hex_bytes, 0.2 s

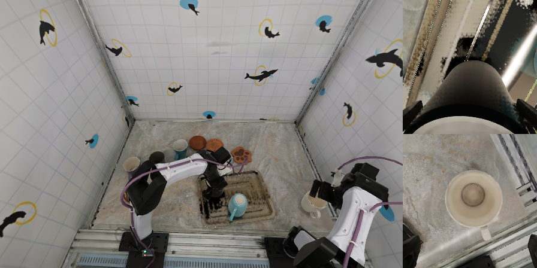R 480 688 256, 15 95 26, 86 1 -51, 96. L 62 788 374, 23 97 9, 51 -4 -86, 81. Camera 864, -1 75 66, 100 1 0

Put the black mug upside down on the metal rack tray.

8027FA8008028077F20007FC8068017F57F17F794B
